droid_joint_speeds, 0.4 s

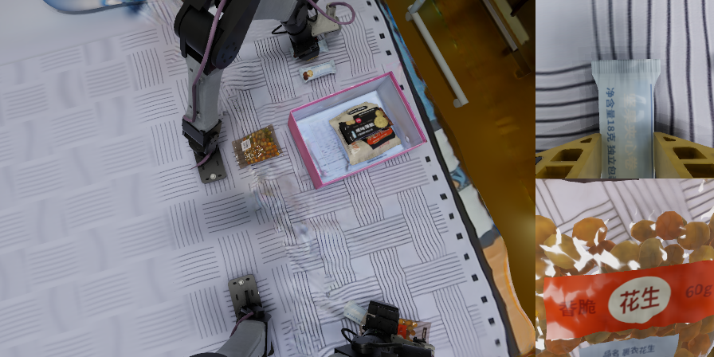R joints -18 77 43 -27 2 8, 293 -331 73, 44 -18 -88, -44 -90 -3, 83. L joints 34 112 68 -26 13 32, 364 431 14, 40 -1 -92, 0 -100 0, 30. Camera 105 -24 804, 4 15 -99, 96 -28 0

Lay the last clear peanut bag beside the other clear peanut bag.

[0.00, 0.00, 0.00, 0.00, 0.00, 0.00, 0.17, 0.00, 0.00, 0.00, 0.00, 0.00, 0.00, 0.72]
